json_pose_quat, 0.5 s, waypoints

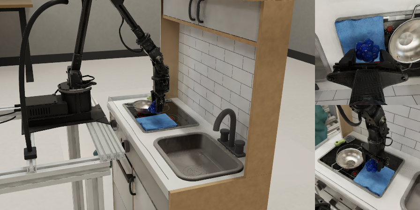R 258 2 111, 4 0 -100, 8 100 1, 47. Camera -100 -1027 513, 31 89 -34, 95 -33 1
{"arm": {"position": [0.258, 0.002, 0.111], "rotation": [0.019, 0.042, 0.999, 0.002], "gripper": 0.047}}

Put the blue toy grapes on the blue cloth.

{"arm": {"position": [0.253, -0.007, 0.089], "rotation": [0.010, 0.045, 0.999, 0.001], "gripper": 0.040}}
